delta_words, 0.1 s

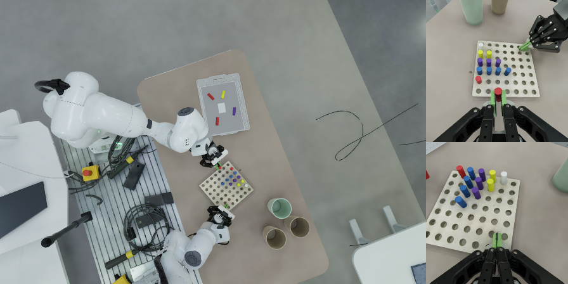R 59 1408 -119, 40 76 51, 79 0 -62, 0. L 25 1350 73, 39 71 -59, -74 -15 -66, 12. Camera 1437, 0 99 14, 100 0 0

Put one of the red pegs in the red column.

R left 2 down 3 near 1 tipaway 0 L right 17 down 6 near 7 tipnear 2 ccw 4 tipright 4 close 12
